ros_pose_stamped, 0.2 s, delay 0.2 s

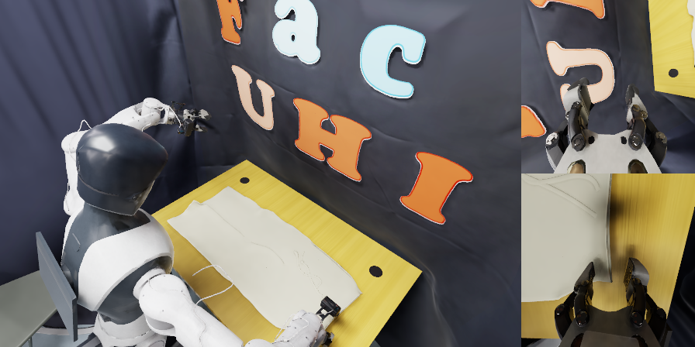R 420 -499 31, 48 0 -87, 0 -100 1, 55. L 588 348 521, 77 -55 -33, -29 16 -94, 60. Camera -106 -716 1264, 53 55 -64, 72 -70 -1
right_pose: {position: {x: 0.4201, y: -0.4994, z: 0.0310}, orientation: {x: 0.968, y: 0.003, z: 0.250, w: 0.003}}
right_gripper: {position: 0.0551}
left_pose: {position: {x: 0.5876, y: 0.3482, z: 0.5211}, orientation: {x: -0.386, y: 0.719, z: -0.518, w: 0.256}}
left_gripper: {position: 0.0603}

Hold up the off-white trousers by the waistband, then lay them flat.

right_pose: {position: {x: 0.4070, y: -0.4997, z: 0.1169}, orientation: {x: 0.966, y: 0.001, z: 0.259, w: 0.001}}
right_gripper: {position: 0.0604}
left_gripper: {position: 0.0605}
